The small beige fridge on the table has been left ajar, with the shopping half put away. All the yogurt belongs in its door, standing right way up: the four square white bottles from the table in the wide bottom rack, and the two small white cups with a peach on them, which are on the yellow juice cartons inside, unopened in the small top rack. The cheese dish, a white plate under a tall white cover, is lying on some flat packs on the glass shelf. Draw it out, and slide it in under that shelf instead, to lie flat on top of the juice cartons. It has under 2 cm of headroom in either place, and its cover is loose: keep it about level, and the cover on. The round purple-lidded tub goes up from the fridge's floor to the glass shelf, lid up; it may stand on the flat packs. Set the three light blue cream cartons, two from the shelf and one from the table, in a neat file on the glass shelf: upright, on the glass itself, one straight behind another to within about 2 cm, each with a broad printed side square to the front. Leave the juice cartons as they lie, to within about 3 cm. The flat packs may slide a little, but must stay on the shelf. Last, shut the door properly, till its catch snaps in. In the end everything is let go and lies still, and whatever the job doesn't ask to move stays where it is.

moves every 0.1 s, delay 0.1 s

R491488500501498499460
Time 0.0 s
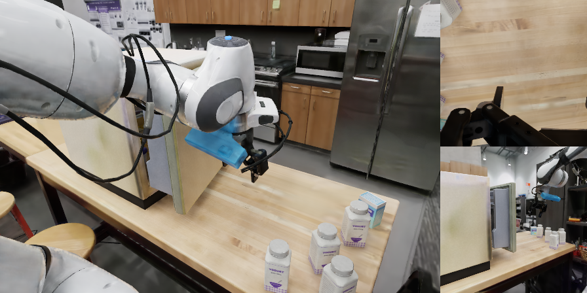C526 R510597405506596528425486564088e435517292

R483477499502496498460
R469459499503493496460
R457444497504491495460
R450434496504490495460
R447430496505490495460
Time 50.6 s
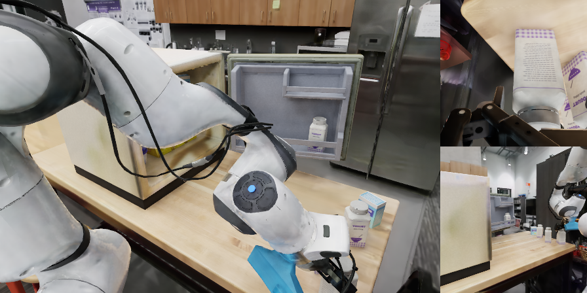C526 R558634358552582524459500591087e444514328

R516510502
R516511502
R516510501
R515508500
R514506499
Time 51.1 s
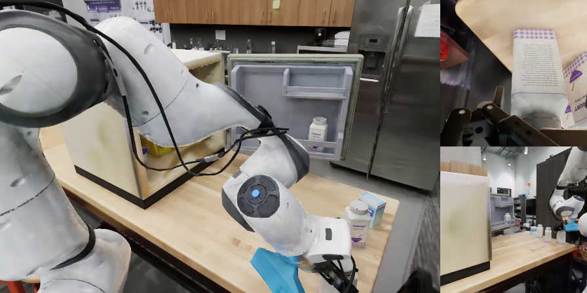C526 R559636359552582525459499591087e449514328

R513504498
R512503497
R511502496
R511502496
R510503497
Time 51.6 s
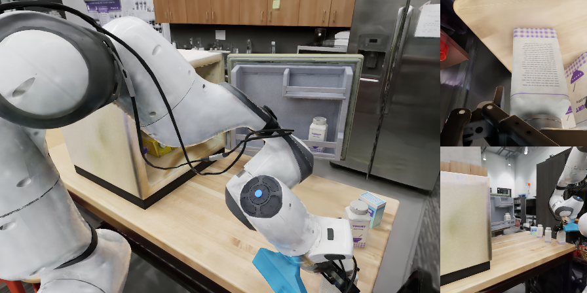C526 R561636359552582524459500591087e452514328

R508503497
R505503498
R502501499
hold
R499498500
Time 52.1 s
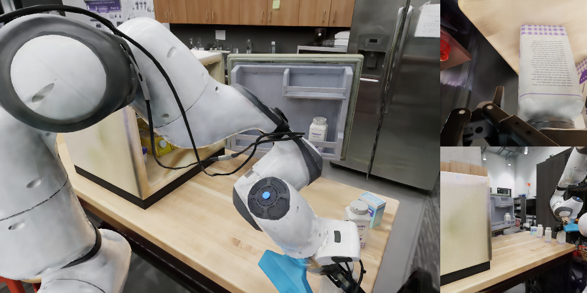C526 R563638358552582523459500591087e455514328

R498497500
R498498500
R498498500
R498498500
R498498500
R498498500
R498498500
R498498500
R498499500
R497500500
R497501500
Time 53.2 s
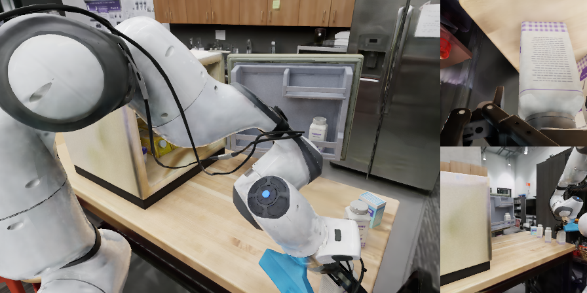C526 R564637359553582523459500591087e455514328

R497502500
R498502500
hold
hold
hold
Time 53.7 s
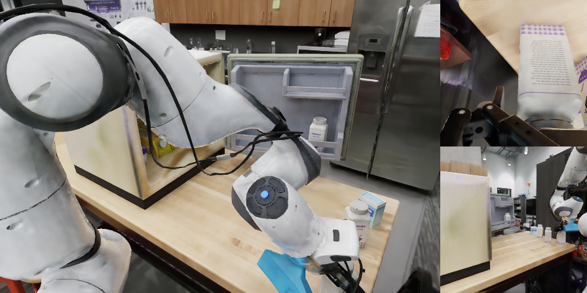C526 R563637358553582523459501591087e455514328

hold
R500500501501500500460
R500500501501500500460
R500500501501500500460
R501499501500500500460
R501499500500500500460
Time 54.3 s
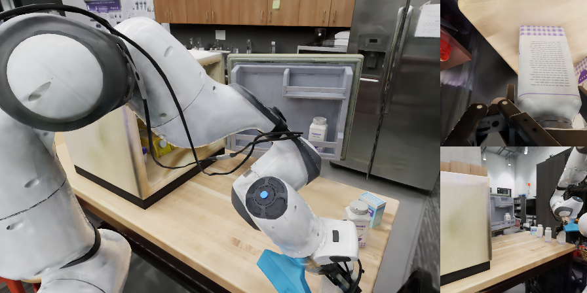C526 R563637358553582523459500591062e455514328

R501499500500500500460
R501499500500500500460
R501499500500500500460
R501499500500500500460
hold
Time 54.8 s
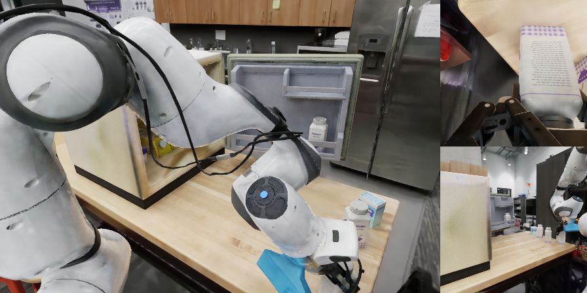C526 R563637358553582523459500591056e455514328

hold
hold
hold
R500486501
R500473501
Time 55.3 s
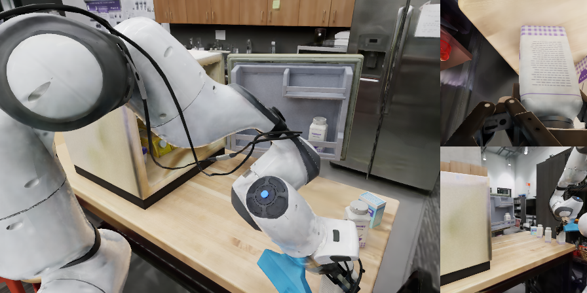C526 R563637358552582523459500591056e455514328

R498451500
R494433500e411506508
R491420502501499499490e402512513
R490414502500497499490
R491420515499491498490
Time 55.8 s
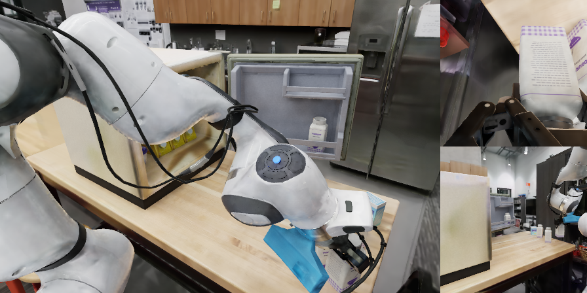C526 R565620361550583526457499590056e437514329

R495428529499485497490
R500440545499479497490
R506449553500476498490
R509460556501475498490
R510467556502476499490e528488483
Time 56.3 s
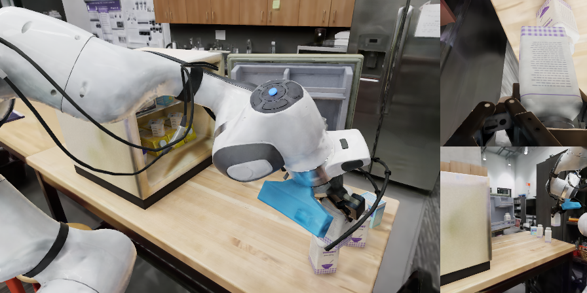C526 R561600370547583531443502582056e419519332

R510473553503477499490e532487483
R508479555503480499490
R507482556504481499490
R505484558503482499490
R506486547503486499490
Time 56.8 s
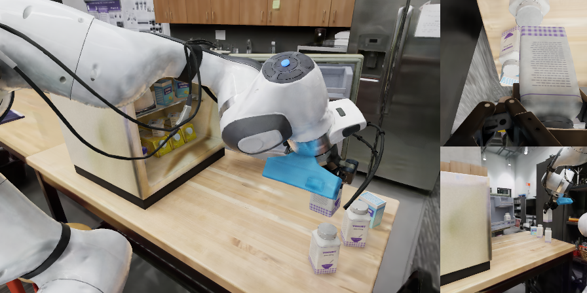C526 R559591388539582541425503566056e424517328

R505487548503488499490
R503488550504488499490
R500487556504487499490
R502488547504489499490
R501488549504490499490
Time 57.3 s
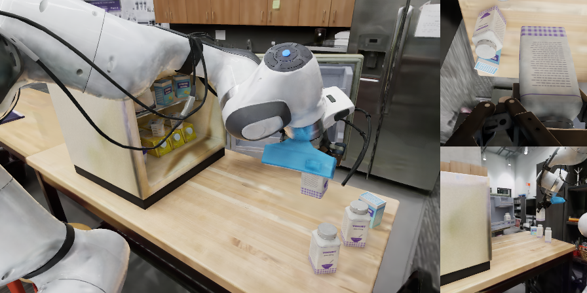C526 R557589401535582546418503557056e428516328

R501489551504490499490
R499489557504490499490
R501490549504491499490
R501490550505493499490
R501490552505494499490
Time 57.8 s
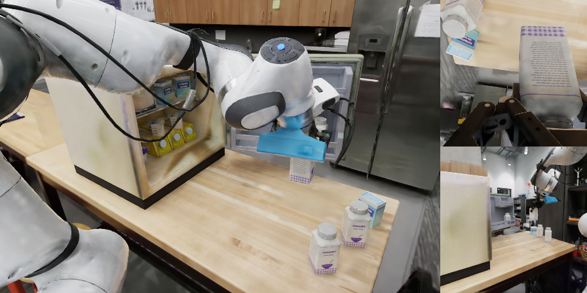C526 R552588416529582550412502548056e432515329

R500490558505494498490
R502490550505495499490
R501490552506495499490e535497500
R501490553506495499490
R499490559507495499490
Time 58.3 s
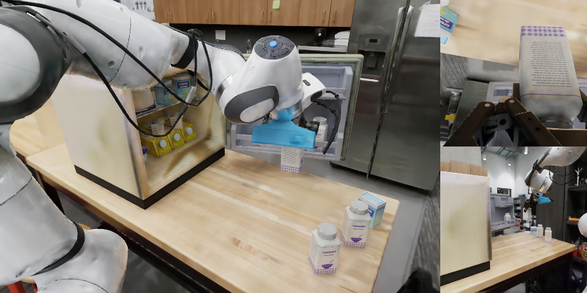C526 R549588428527581552410503543056e436514330

R501491550507496500490
R500491552507496500490
R499491554506496500490
R497491560506495500490
R499491551507496500490
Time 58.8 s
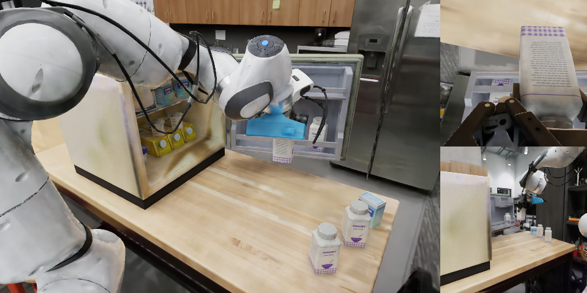C526 R545588441525580554408503538056e443514331

R498491553507496500490
R498491554507497500490
R495491560507496500490
R497491552508497501490
R496491554508496502490
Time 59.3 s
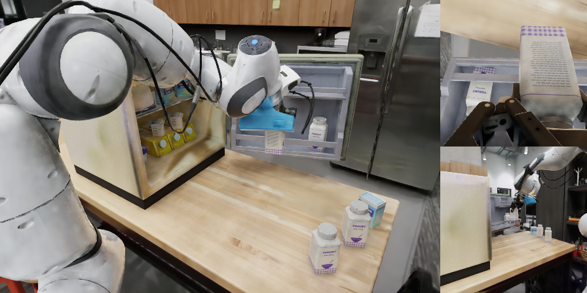C526 R540588457524579556406504534056e452515333

R497492553508497502490
R497491553508497502490
R496492551508497502490
R499492542508497502490
R501492538507497502490
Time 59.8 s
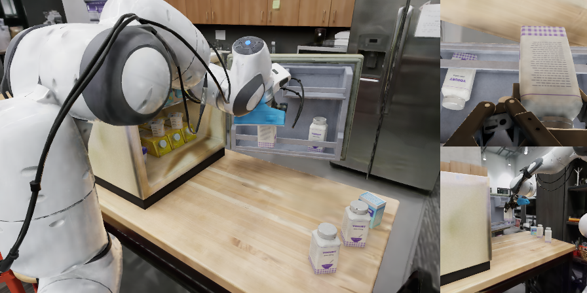C526 R536588469522578559405503531056e462516335

R503492534506498502490
R503491532506498501490
R503492530506499501490
R502493528506499501490
R502493527506499501490
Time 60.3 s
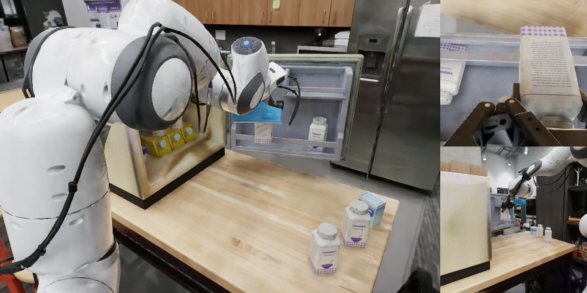C526 R534588475521577560405502530056e466518337

R502493526506498501490
R503493526505498501490
R504493523505499501490
R505493520505499501490
R505494518505499501490
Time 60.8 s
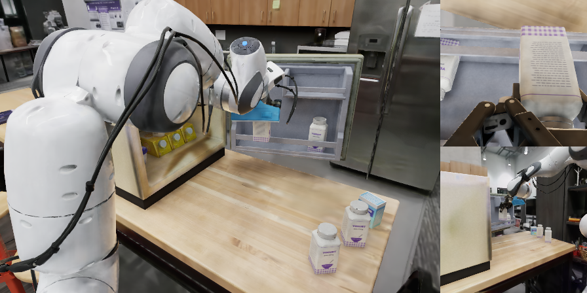C526 R533588479520577561404502529056e469519338

R506493516505499501490
R506493516505499501490
R506493516505499501490
R505495514504499501490
R503497511
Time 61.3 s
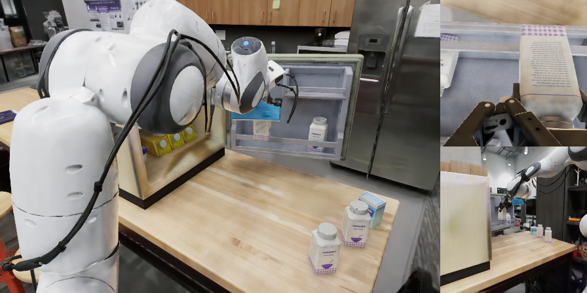C526 R534587480520576562404501529056e470519339

R501499506
R500499503
hold
R499499498
R499499498
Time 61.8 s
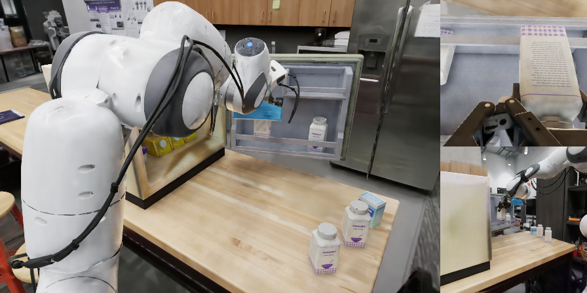C526 R535586484519574565404499528056e473521340

R499499497
R499499497
R499500497
R499499497
R499500497
R499500497
R499500497
R499500497
R499501497
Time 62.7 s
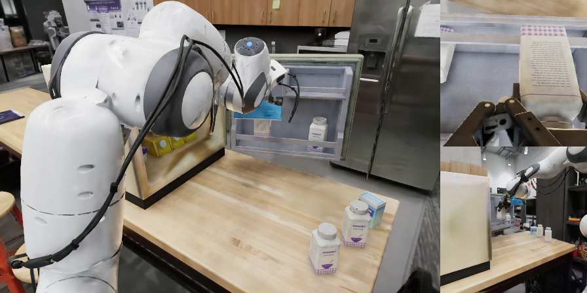C526 R534586484519574565404500528056e472521340

R499501497
R500502497
R500502497
R500502498
hold
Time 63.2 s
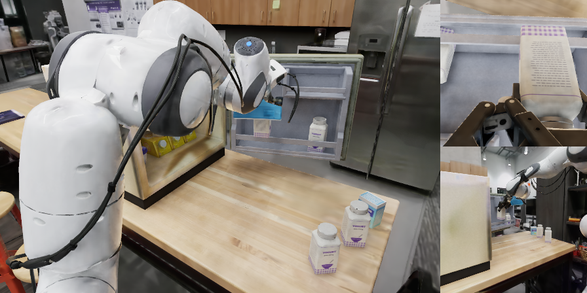C526 R534586483519574564404500528056e472521340

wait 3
R505500513
R509501526501500500490
R513502541
R516503554503500501490
R515506554503500502490
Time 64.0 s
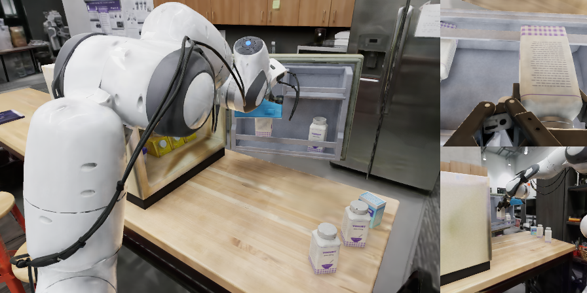C526 R536585486521574565404502528056e474522343

R518513556502500502490
R519517557502501502490
R517516550
R513529540
R510540529501501501490
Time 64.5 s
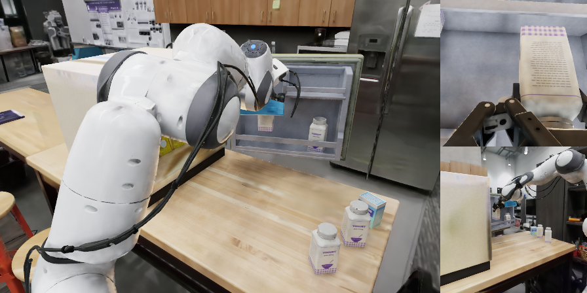C526 R540588501520572567404501528056e482530352

R508537521
R512539516
R515540513
R528532508
R538525504
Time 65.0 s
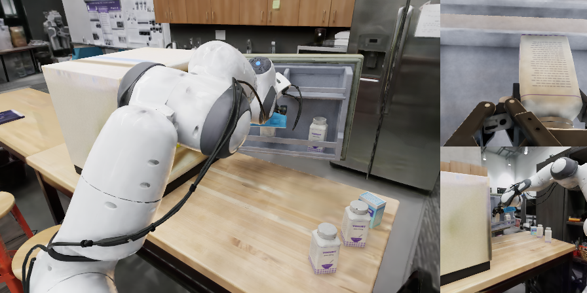C526 R543600503520572566404500528056e486536357

R533515505
R538508504501499500490
R537506504
R531506505
R529508505
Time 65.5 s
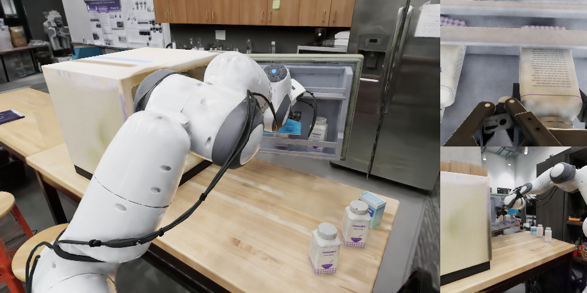C526 R556604500522572566404502530056e491540357

R525508506500499503490
R521508507500499503490
R518508508500499503490
R515508508500498503490
R512508508500498503490
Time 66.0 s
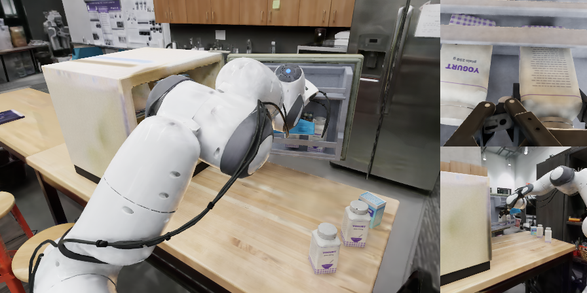C526 R565604498522572565405502530056e495543357

R510510508499498503490
R510511509498499503490
R509513509498499504490
R509513509497499503490
R507512510498499503490
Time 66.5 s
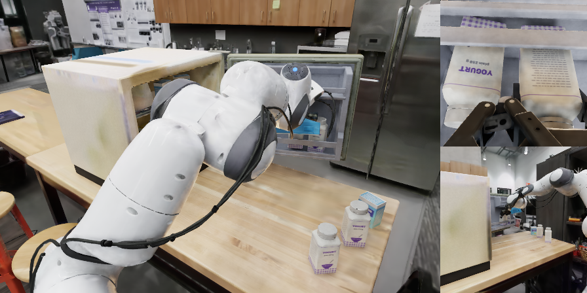C526 R568605497521574564405502530056e496544357

R505511511
R503510511
R501509511
R501509511
R501509511
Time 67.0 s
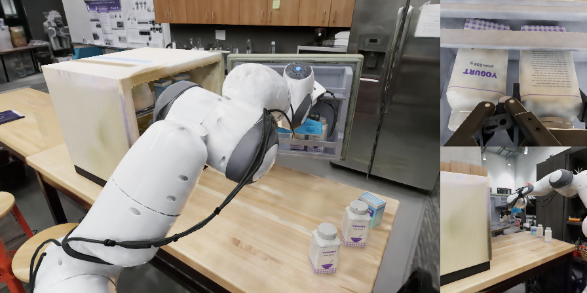C526 R569606497520575563404501530056e497546358

R502507510
R504503508
R504500504
R503500501
hold
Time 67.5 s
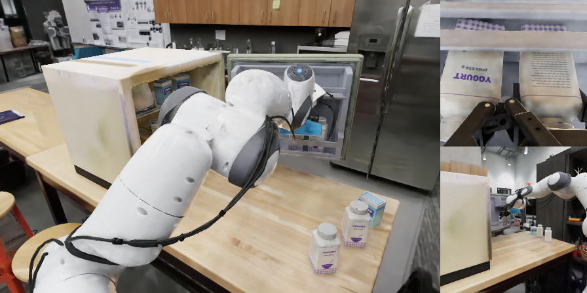C526 R569608500518575563404499529056e498549360

hold
R500500498
R499500498
R499500498500500500514
R499500498500500500511
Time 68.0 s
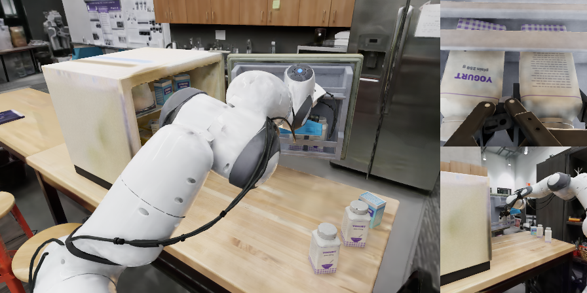C526 R570608500519575563404500528056e499549360

R499500498500500500511
R500500498500500500506
R500500497
R500500497
R500501497
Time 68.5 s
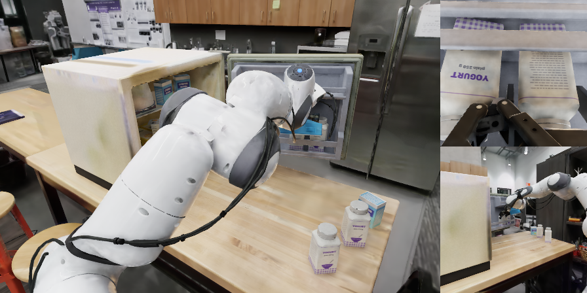C526 R570608500518575563404500528067e499549360

R500501497
R499501498
R499501498
R498501498
R496490490
R493479482
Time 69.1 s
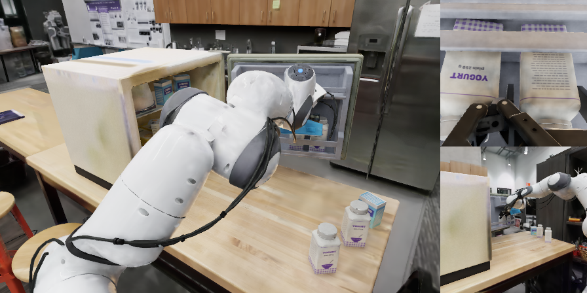C526 R570608500518575563404499528067e499549359

R490464471
R487454463
R485458455499503500500
R483467450498505500500
R483479452497506500500
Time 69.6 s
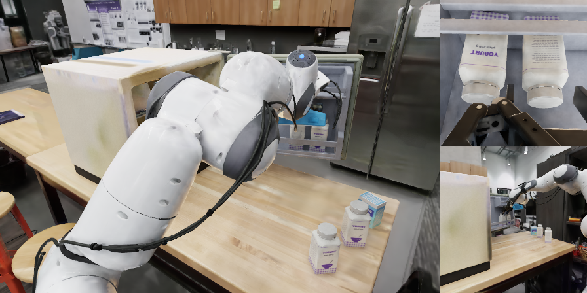C526 R569595491520574564404500530067e495540351

R484492450497510500500
R486501448498514500500
R488507445499518500500
R491506456500515501500
R492505454500516500500
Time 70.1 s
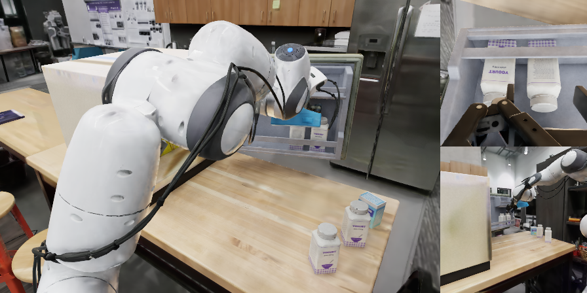C526 R565593476528577558408503539067e485527343

R493503453500517500500
R494504448500520499500
R494501460501516499500
R493500459501516499500
R491499458501516499500
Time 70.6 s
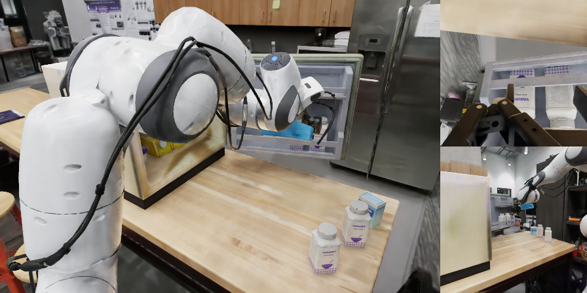C526 R563597461537578550416505555067e474521338

R492501452501518498500
R493498463501514498500
R491498462502515499500
R490497460502516499500
R489498455502518499500
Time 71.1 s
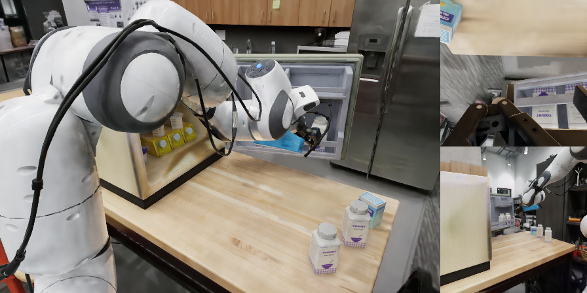C526 R562600446546579542427507568067e465517334

R491496465502514499500
R490496463503514500500
R490496460503515500500
R490497453503517500500
R493496462502514500500
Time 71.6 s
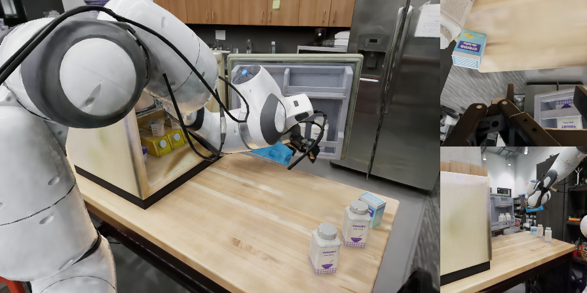C526 R559602432552579533439507579067e456514330

R492495460502515500500
R491495458502516500500
R490496452502518501500
R491494462502514500500
R490494461502514500500
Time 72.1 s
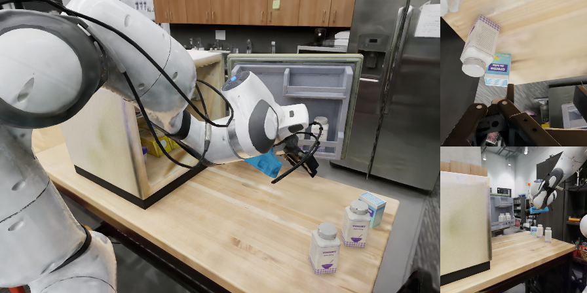C526 R556604418555580525453505588067e446513326

R489494458503516501500
R488495453503518502500e464502481
R490493463503515502500e471502483
R488494463504515502500
R486495463504515502500
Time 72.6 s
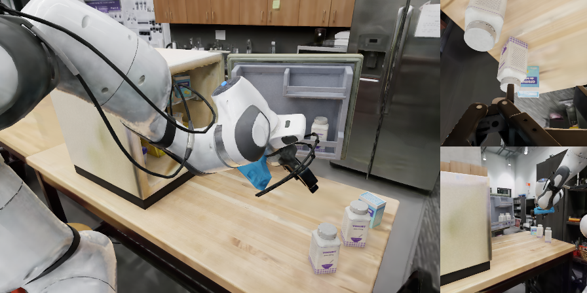C526 R553605402558580515468505595067e436513322

R484497458504517503500
R486496469504513502500
R489505473505512502500
R492512477505511502500
R496518478505511503500
